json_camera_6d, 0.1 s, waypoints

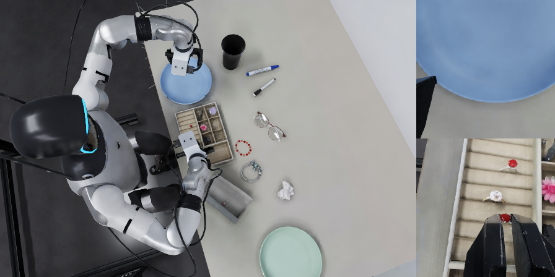R -52 8 889, -16 -51 84, 93 -37 -5, 6. L -76 -253 897, -1 26 97, -99 -16 3, 83. Camera 913, 0 -26 -97
{"right": {"position": [-0.052, 0.008, 0.889], "rotation": [-0.339, -0.773, -0.537, 0.927, -0.373, -0.048], "gripper": 0.006}, "left": {"position": [-0.076, -0.253, 0.897], "rotation": [-0.162, 0.953, -0.256, -0.987, -0.159, 0.030], "gripper": 0.083}}

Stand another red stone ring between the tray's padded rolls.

{"right": {"position": [-0.049, -0.001, 0.881], "rotation": [-0.364, -0.752, -0.550, 0.919, -0.386, -0.080], "gripper": 0.000}, "left": {"position": [-0.076, -0.252, 0.897], "rotation": [-0.162, 0.952, -0.259, -0.987, -0.159, 0.035], "gripper": 0.083}}
